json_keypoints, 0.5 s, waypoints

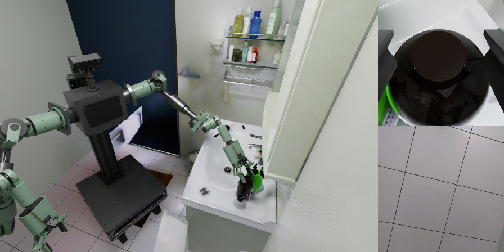R 507 -447 103, 29 3 -96, 63 -76 16, 75. L 900 341 152, 71 -6 -70, -8 -100 1, 49. Base. Camera 1150 -343 927, -58 59 -56, 71 70 0
{"right": {"points": [472.7, -450.5, 217.9, 477.1, -410.9, 95.1, 536.8, -483.6, 110.8]}, "left": {"points": [814.9, 349.3, 236.7, 896.8, 307.3, 152.3, 902.6, 375.7, 151.8]}, "base": [0.0, 0.0, 0.000]}

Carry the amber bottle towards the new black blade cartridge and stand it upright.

{"right": {"points": [472.7, -450.6, 217.9, 477.0, -411.0, 95.0, 536.7, -483.7, 110.8]}, "left": {"points": [815.2, 349.4, 239.7, 899.4, 331.6, 155.4, 901.1, 351.6, 155.3]}}
